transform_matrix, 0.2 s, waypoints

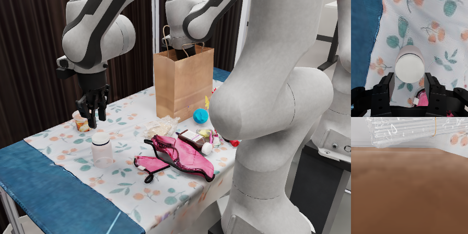R 524 -106 131, -6 -21 -98, 1 -98 21, 44. L 475 350 162, 0 1 -100, 38 -92 -1, 39. Camera -241 750 616, 61 -62 -49, -71 -71 1
right matrix: 0.998 0.011 -0.057 0.524 -0.001 -0.978 -0.210 -0.106 -0.058 0.209 -0.976 0.131; gripper: 0.044
left matrix: 0.924 0.381 -0.002 0.475 0.381 -0.924 0.005 0.350 0.000 -0.006 -1.000 0.162; gripper: 0.039

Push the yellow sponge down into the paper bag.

right matrix: 0.998 0.012 -0.059 0.523 -0.001 -0.978 -0.211 -0.103 -0.060 0.210 -0.976 0.140; gripper: 0.048
left matrix: 0.925 0.381 -0.002 0.475 0.381 -0.925 0.005 0.350 0.000 -0.006 -1.000 0.162
